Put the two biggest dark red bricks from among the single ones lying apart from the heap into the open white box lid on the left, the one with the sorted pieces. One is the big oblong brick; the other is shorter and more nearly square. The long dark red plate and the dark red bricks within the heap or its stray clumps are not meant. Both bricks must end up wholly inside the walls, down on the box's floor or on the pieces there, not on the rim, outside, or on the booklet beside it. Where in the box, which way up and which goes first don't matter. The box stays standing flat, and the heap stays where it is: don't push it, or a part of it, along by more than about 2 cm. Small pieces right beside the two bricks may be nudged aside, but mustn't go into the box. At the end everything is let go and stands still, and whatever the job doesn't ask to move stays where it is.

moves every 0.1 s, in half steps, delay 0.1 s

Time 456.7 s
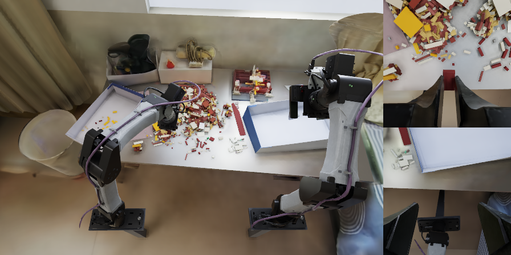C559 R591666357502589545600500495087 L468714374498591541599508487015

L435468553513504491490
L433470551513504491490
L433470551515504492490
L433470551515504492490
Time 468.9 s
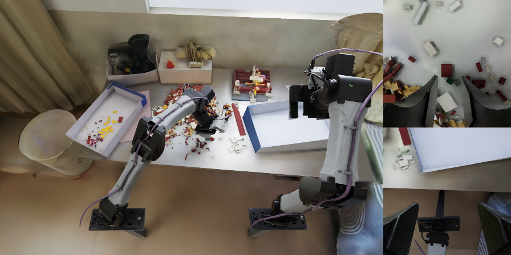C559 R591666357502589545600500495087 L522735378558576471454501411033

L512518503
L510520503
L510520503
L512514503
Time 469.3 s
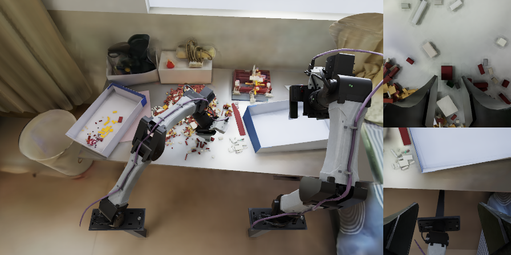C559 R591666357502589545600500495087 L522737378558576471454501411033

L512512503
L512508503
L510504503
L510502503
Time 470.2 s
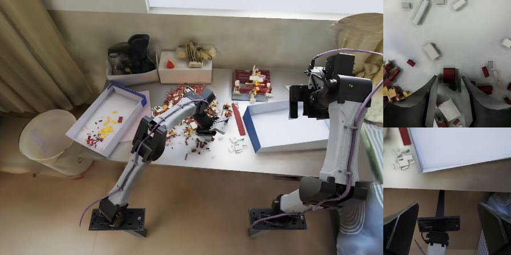C559 R591666357502589545600500495087 L523739378559576471454503411033

hold
hold
hold
hold
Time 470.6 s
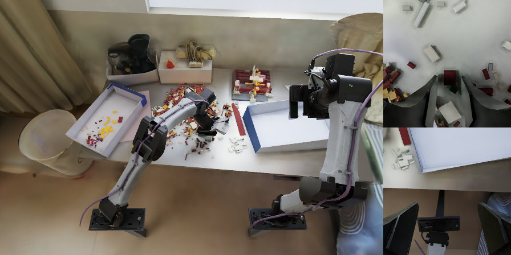C559 R591666357502589545600500495087 L524739378559575471454503411033

L500498502500498500467
L500498502500500500467
L500498500500500500482
L498498502500500500486
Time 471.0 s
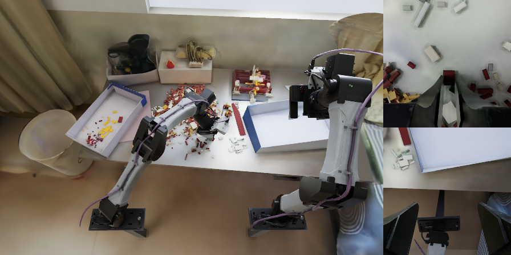C559 R591666357502589545600500495087 L524739378559575471454502411015

L498498502500500500486
L500498502500500500486
L500480502
L498462500
L480422498504500496490
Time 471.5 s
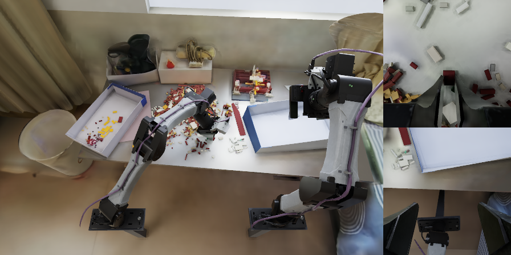C559 R591666357502589545600500495087 L525738379560575472454504411015

L461390492507500491490
L461402490507500493490
L469404495509500491490
L480422504509500491490
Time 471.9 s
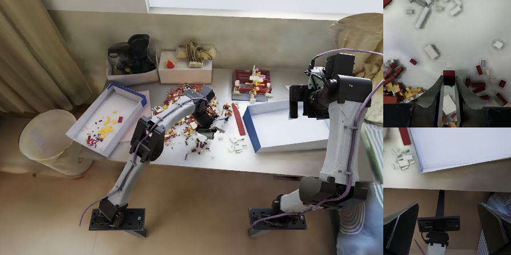C559 R591666357502589545600500495087 L523731378561574473454506411015

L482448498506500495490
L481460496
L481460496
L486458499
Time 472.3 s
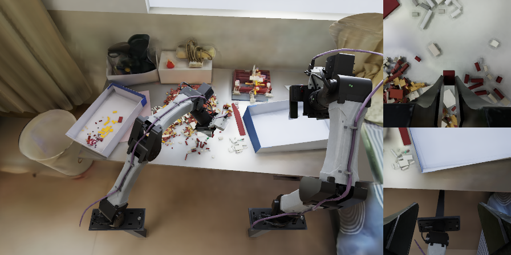C559 R591666357502589545600500495087 L522729377562574473454506411015

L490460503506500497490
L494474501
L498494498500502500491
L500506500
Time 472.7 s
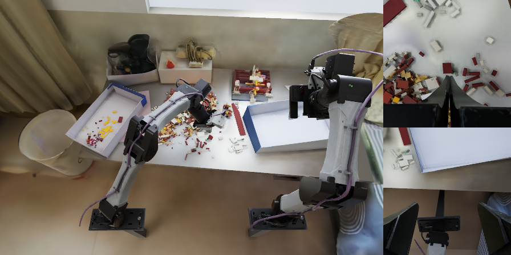C559 R591666357502589545600500495087 L521723378563574475454509412000

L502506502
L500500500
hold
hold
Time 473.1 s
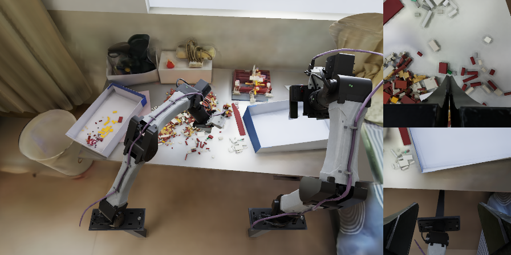C559 R591666357502589545600500495087 L520723377562574474454508412000

hold
L502502502498484504531
L502504504497468506531
L503504506497454510523
L510498517501448510500
L517494526507444509500
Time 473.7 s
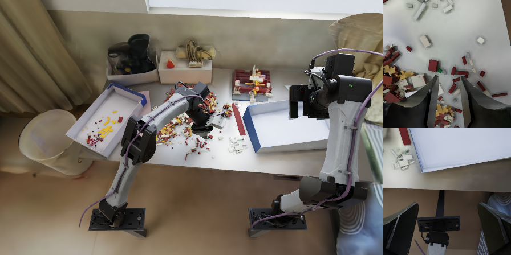C559 R591666357502589545600500495087 L517725375561576478468499405030

L521496528507442511500
L521500524505440512500
L521502524505440512500
L519502524505438512500
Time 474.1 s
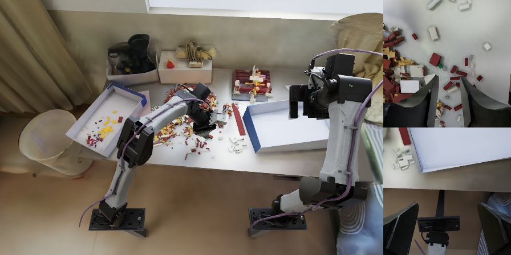C559 R591666357502589545600500495087 L516726376559580492493496400030

L517498526507438511500
L517496526507438511500
L517496524507438511500
L517496524507438511500
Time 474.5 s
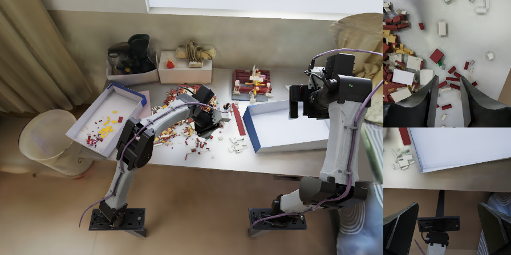C559 R591666357502589545600500495087 L515727376552585505519494402030

L515496525509438511500
L515496525509436511500
L515494527509436511500
L517494528509436511500
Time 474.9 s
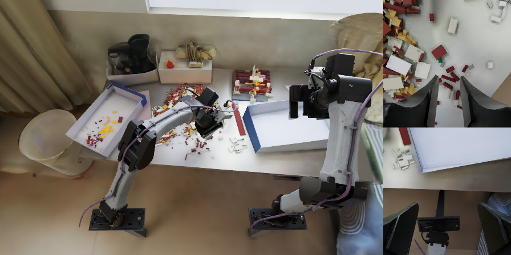C559 R591666357502589545600500495087 L514728375543589514541494409030

L517494530509436511500
L513506525505436514500
L504526516502436518500
L499542512496436523500
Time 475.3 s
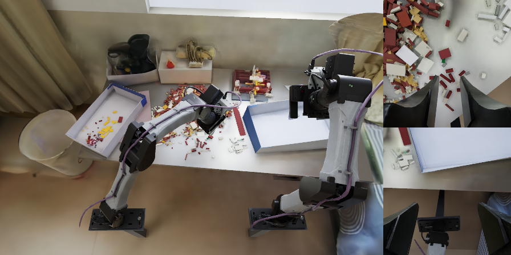C559 R591666357502589545600500495087 L516722378535589528566498425030

L497550508495436525500
L497546508498452520500
L494542505500466516500
L494538505501480512500
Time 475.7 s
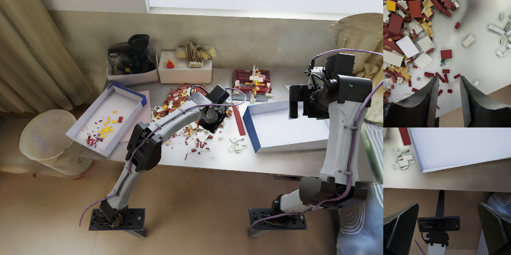C559 R591666357502589545600500495087 L515723377522592531581500441030

L501536508505486510500
L503534510505490510500
L503534510505492510500
L505532510505494508500
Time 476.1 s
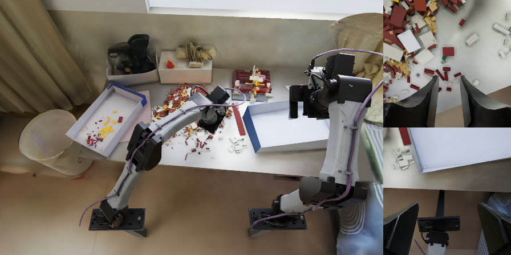C559 R591666357502589545600500495087 L514725377519593532583502445030

L505522508505496506500
L507506507
L507494509
L507492509
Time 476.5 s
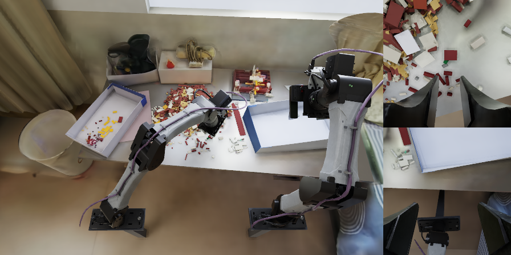C559 R591666357502589545600500495087 L514728376514593532584506447030

L507494507
L505498506
L504498504
hold
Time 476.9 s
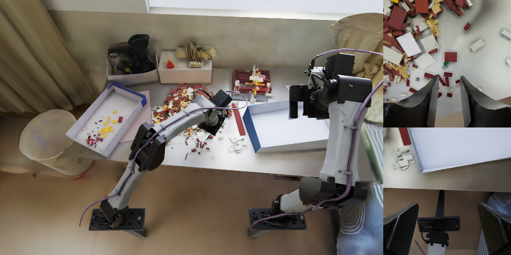C559 R591666357502589545600500495087 L515728377515593534584505447030

hold
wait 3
L507512505
L511524511502500498500
L513538513
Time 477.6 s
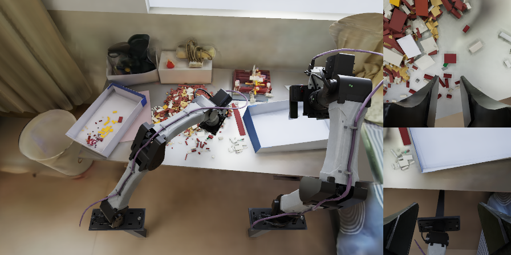C559 R591666357502589545600500495087 L515728378516592534584505447030

L509544509504500498500
L505546506
L500544502
L500534500
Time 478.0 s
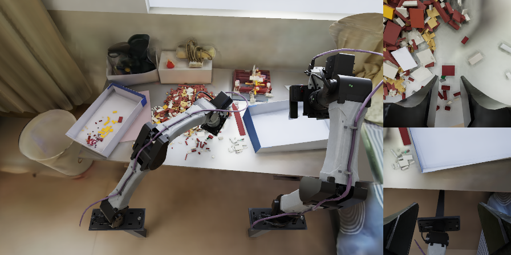C559 R591666357502589545600500495087 L517733380518592536585504447030

L498534498
L491538495
L491540493
L491538493
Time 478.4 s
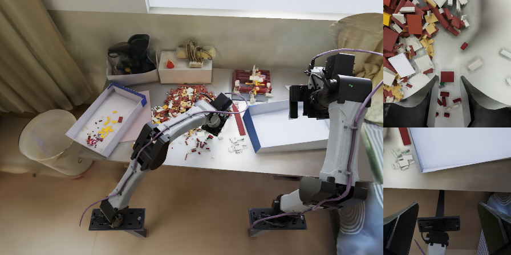C559 R591666357502589545600500495087 L518735381519591537585504447030

L491536493
L489532491
L489528491
L489524491
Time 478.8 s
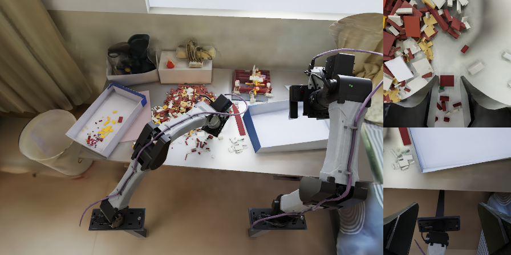C559 R591666357502589545600500495087 L519737381519591538585504447030

L489524491
L489524489
L487524489
L489520491
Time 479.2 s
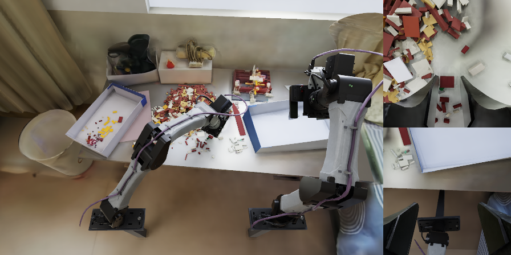C559 R591666357502589545600500495087 L518738381519591537585504447030

L493510495
hold
hold
hold
L498502500500500500469
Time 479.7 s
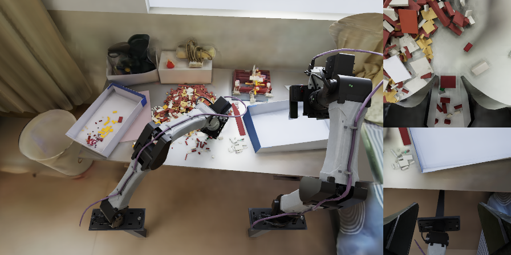C559 R591666357502589545600500495087 L517739380518592536585504447030

L498500500500500500469
L496500498500500502482
L496500498500500502481
L494500499500500502481
L496502498
L496492498
L496482498
L496460498
L496438498
L482408500
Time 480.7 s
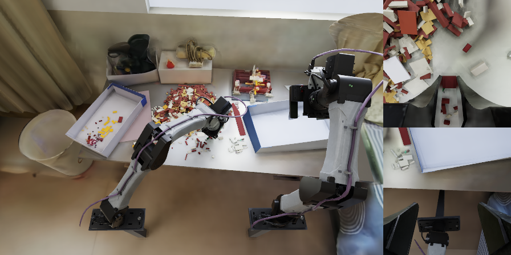C559 R591666357502589545600500495087 L517739379517592536585505447019

L470386501
L472404497
L479410496
L488414505505500491490
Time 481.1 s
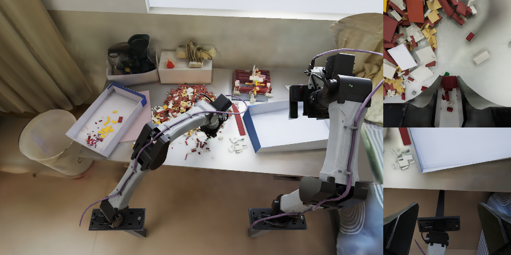C559 R591666357502589545600500495087 L514735378514593534584507446019

L495416511507500489490
L497418512507500489490
L499418512507500489490
L501426510507500489490
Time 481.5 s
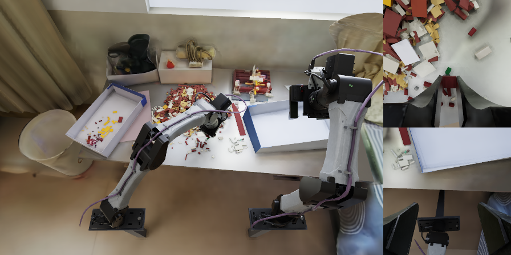C559 R591666357502589545600500495087 L514732378514593534584507446019

L502446504505500489490
L502478498
L502506496
L501522494494502503490
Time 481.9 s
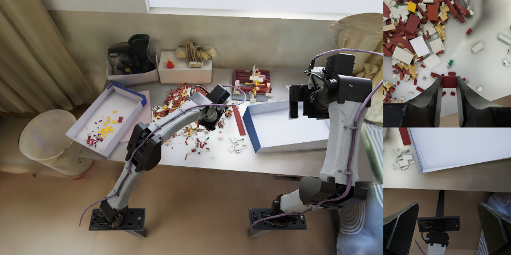C559 R591666357502589545600500495087 L514722380518590539585505447019

L501522494494502503490
L502522496
L502520498
L502520500
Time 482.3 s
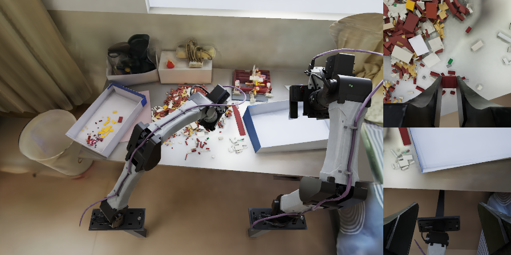C559 R591666357502589545600500495087 L514722380519591538584505447019

L500520500
L500518500
L500518500
L500514500
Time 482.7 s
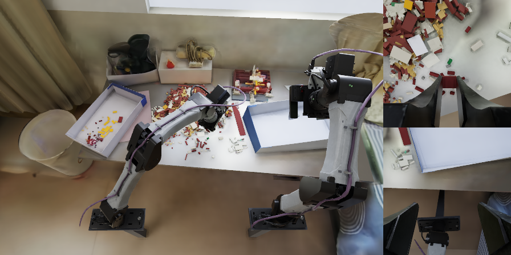C559 R591666357502589545600500495087 L514723379518591537584505446019

L500506502
hold
hold
hold
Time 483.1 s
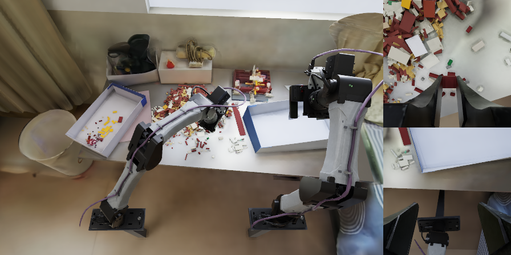C559 R591666357502589545600500495087 L514724379518592536584505446019

L492490505502498500490
L483484508502496500490
L469474513502494500490
L458464517502492500490
L440452518502488500490
L427438518502486500490
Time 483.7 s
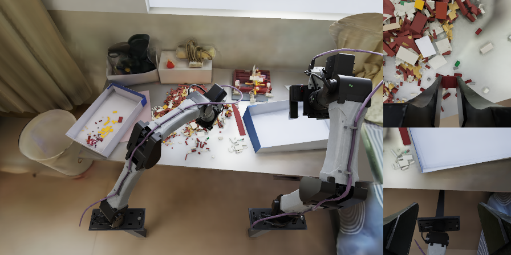C559 R591666357502589545600500495087 L509724383515592536586505450019

L418428519502484498490
L413416517504484496490
L411418517506484495490
L413426513506484497490
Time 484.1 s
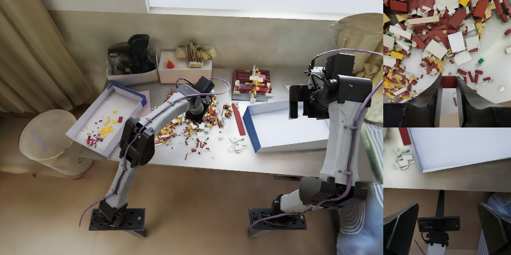C559 R591666357502589545600500495087 L496719389512592537591505459019

L413438513504484498490
L413448513502484498490
L411454513502482498490
L409456514504482498490
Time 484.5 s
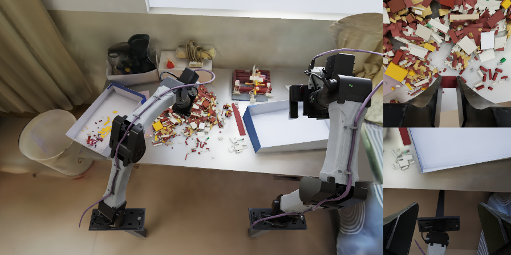C559 R591666357502589545600500495087 L484716393508592538594505467019

L411456513504482498490
L415456515506482497490
L417456517508482497490
L417458515506482497490
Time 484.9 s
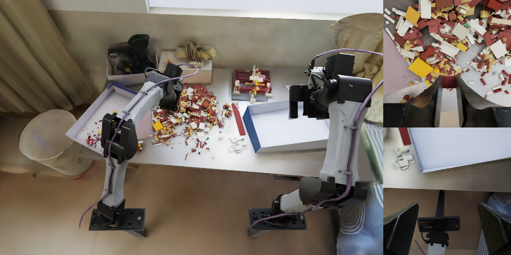C559 R591666357502589545600500495087 L470716397503593538597506478019

L417458517508482497490
L418456519508482497490
L418456519508482497490
L418456521510482497490
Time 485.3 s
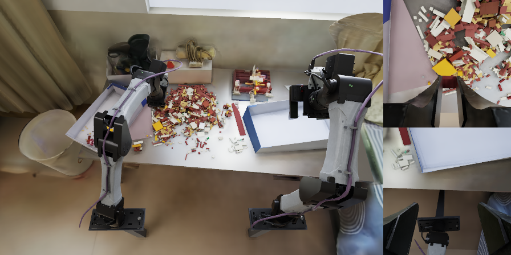C559 R591666357502589545600500495087 L454716402498593537599506491019

L420456523510484497490
L422456524510484497490
L423456528510484497490
L423462530508484499490
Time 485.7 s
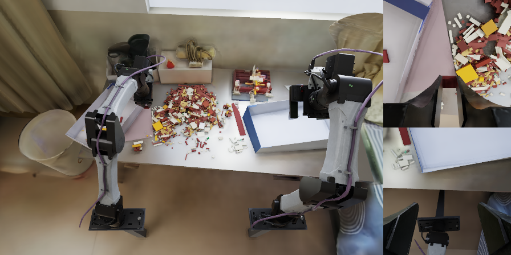C559 R591666357502589545600500495087 L440714406494592539600505502019

L423476528506484499490
L422494526500484500490
L424512520498484500490
L424516522498484500490
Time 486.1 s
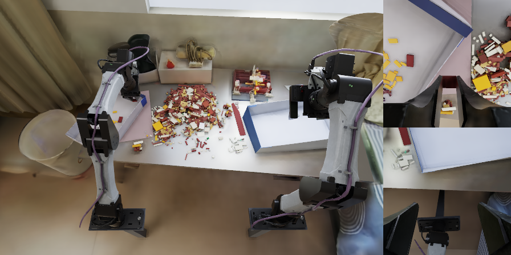C559 R591666357502589545600500495087 L428711411491590542599505511019

L428526520498486500490
L432530525500486500490
L442548522500488500490
L452560525500488500490
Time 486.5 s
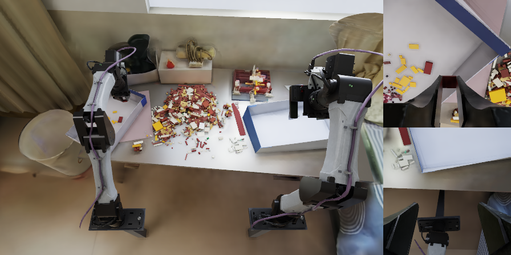C559 R591666357502589545600500495087 L414717414486592538597506522019

L468564525504492500490
L482568522
L490564517
L496554521506500499490
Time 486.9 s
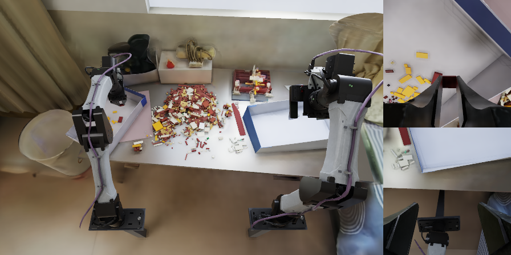C559 R591666357502589545600500495087 L410727414485592535597506525019

L496542521508500499490
L498536518506500499490
L499532512
L499526512
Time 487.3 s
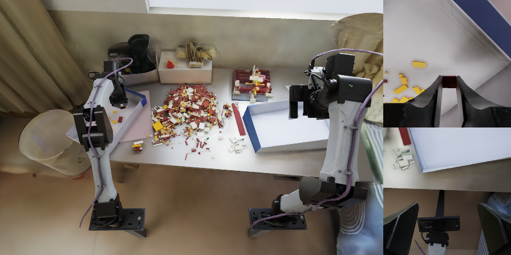C559 R591666357502589545600500495087 L409732416485592536597505525019

L501526508
L501526508
L501528506
L501526506
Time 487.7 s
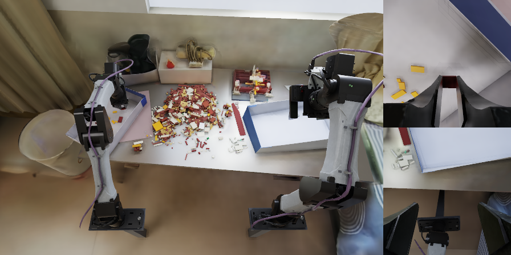C559 R591666357502589545600500495087 L409734416485592537597505525019

L501524506
L501518506504500500514
L501516506504500500513
L501512506504500500512
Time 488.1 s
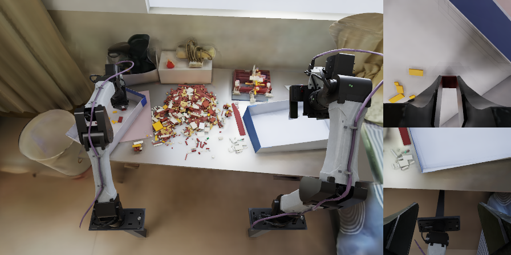C559 R591666357502589545600500495087 L409736416486592537597505525031

L501508506
L501508506
L500508504
L500506504
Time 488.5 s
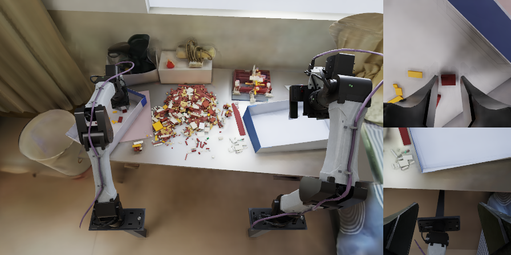C559 R591666357502589545600500495087 L409737416486592537597505525031

L500500504
L500498504
hold
hold
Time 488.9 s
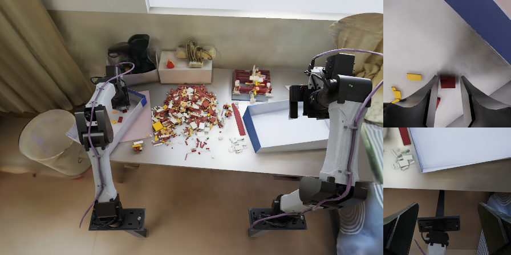C559 R591666357502589545600500495087 L409738417486591538597505525031

hold
L500472498
L500446496
L501416494
L501392490
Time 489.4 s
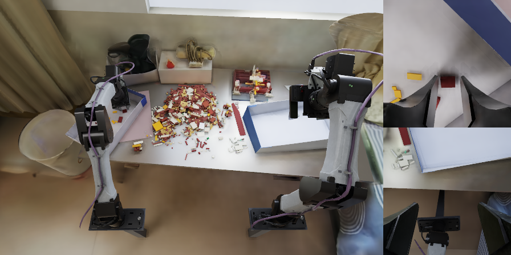C559 R591666357502589545600500495087 L409736417486591538597505525031

L502382480
L503380468498500500500
L504374457
L503366451
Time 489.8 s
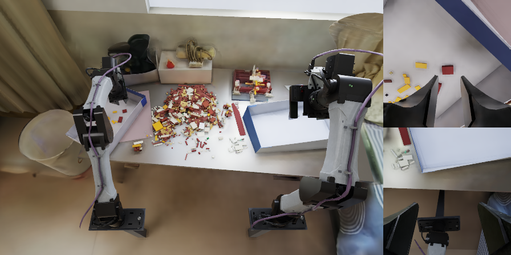C559 R591666357502589545600500495087 L409726418486591539597505525031

L504384459
L502406466
L503432472
L501446476
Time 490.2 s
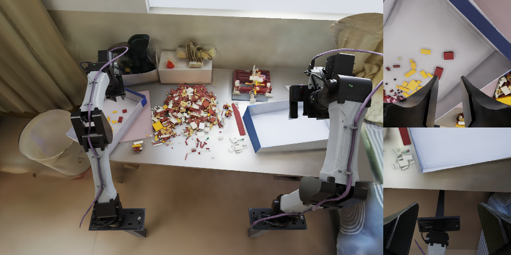C559 R591666357502589545600500495087 L410716415486592538597505525031

L502448482
L500446484
L501448488508500501500
L501456494508500501500
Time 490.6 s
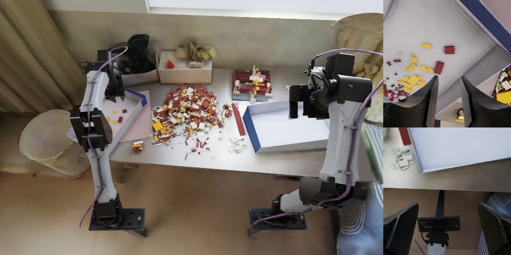C559 R591666357502589545600500495087 L410714413486592537597505525031

L500476498
L500506498
L500524500
L500524500
